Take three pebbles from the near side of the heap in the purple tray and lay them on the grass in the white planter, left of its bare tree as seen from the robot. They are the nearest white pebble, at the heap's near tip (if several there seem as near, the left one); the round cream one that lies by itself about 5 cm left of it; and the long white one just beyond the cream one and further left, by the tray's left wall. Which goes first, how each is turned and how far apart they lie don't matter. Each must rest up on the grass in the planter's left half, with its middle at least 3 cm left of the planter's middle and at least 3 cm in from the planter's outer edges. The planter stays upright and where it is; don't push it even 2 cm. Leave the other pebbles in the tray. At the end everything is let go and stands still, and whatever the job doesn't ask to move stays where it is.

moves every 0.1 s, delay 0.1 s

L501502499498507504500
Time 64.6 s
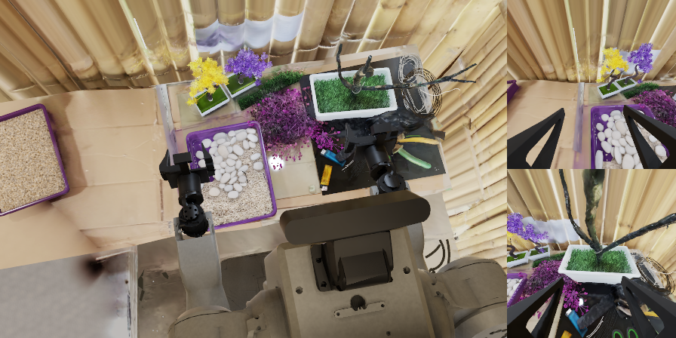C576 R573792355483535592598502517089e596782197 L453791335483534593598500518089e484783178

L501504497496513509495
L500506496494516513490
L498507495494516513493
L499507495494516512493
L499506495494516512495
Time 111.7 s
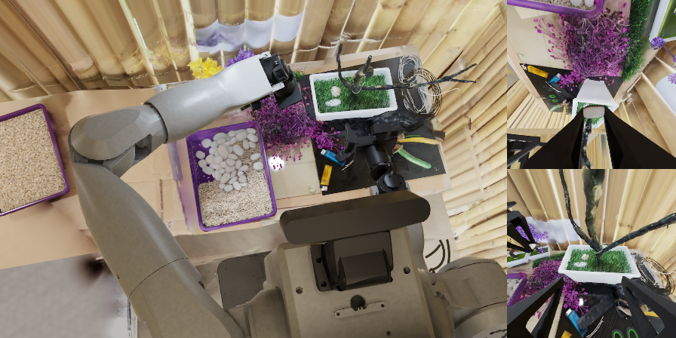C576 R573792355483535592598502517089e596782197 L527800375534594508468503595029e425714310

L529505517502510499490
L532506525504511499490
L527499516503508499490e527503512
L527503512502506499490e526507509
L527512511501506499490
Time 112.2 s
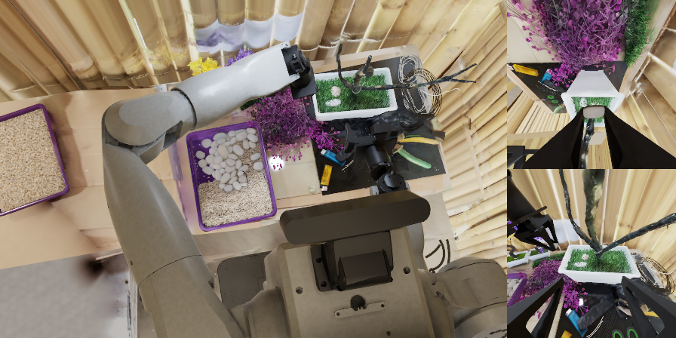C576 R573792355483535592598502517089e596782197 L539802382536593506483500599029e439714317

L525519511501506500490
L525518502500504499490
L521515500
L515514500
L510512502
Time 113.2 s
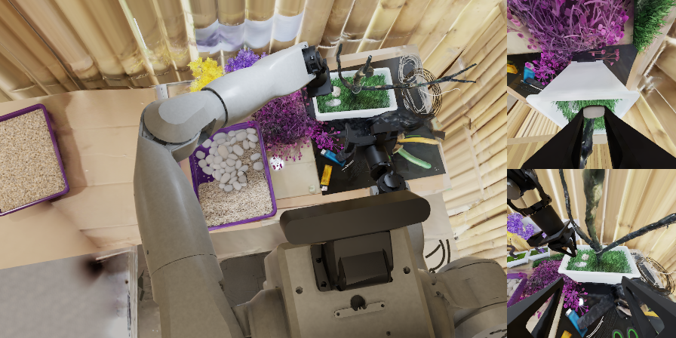C576 R573792355483535592598502517089e596782197 L551814387537593505488499599029e454721320

L505507499
L505506500
L504504500
L503502499
L502500499
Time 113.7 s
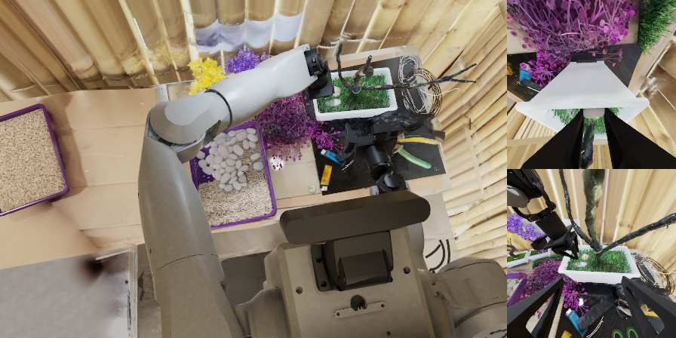C576 R573792355483535592598502517089e596782197 L552817387537593505488500599029e456723320

hold
hold
L501500500500501500514
L501500500500501500511
L500500500500500501510
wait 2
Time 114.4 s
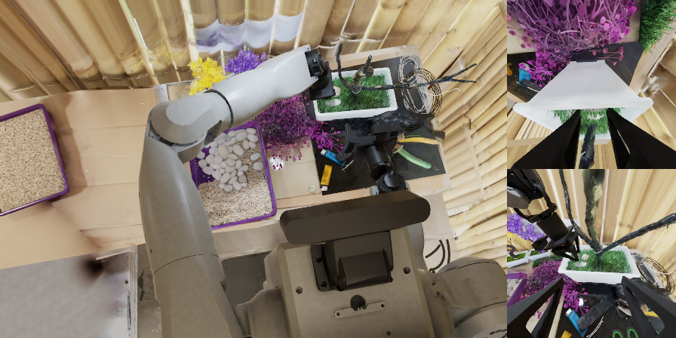C576 R573792355483535592598502517089e596782197 L553817387537593505489499599038e456722320

hold
L495490499
L491480498499501500500
L481470497
L471465498
L464466493
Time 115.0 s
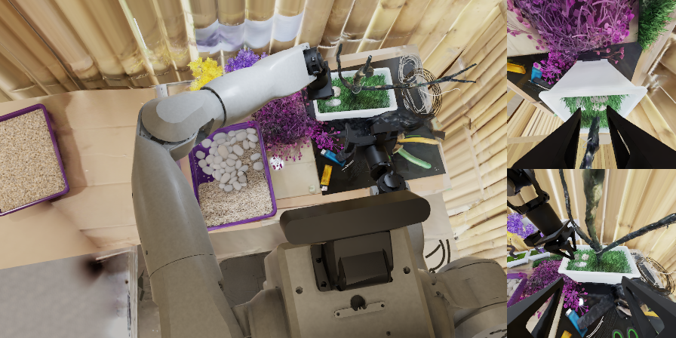C576 R573792355483535592598502517089e596782197 L550810384537593503491500600038e451719320

L464469488
L469476484
L474480486
L485489492
L494495498
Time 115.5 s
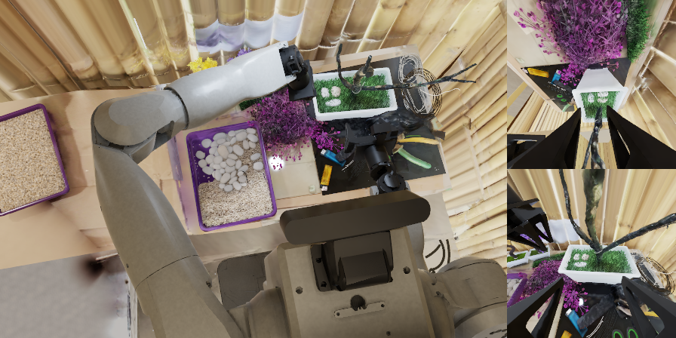C576 R573792355483535592598502517089e596782197 L536798377537593503491500600038e434710316

hold
hold
hold
hold
hold
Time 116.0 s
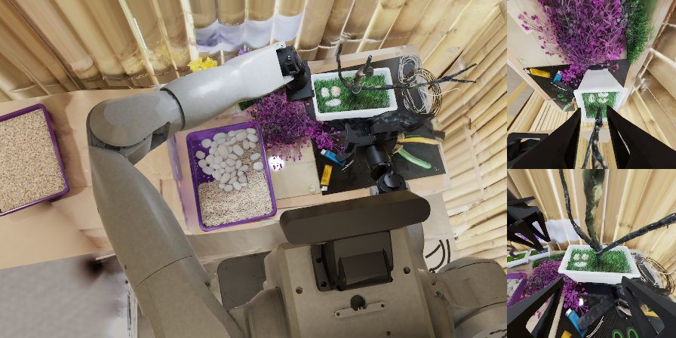C576 R573792355483535592598502517089e596782197 L535798377537593503490500600038e432710315

hold
hold
hold
hold
hold
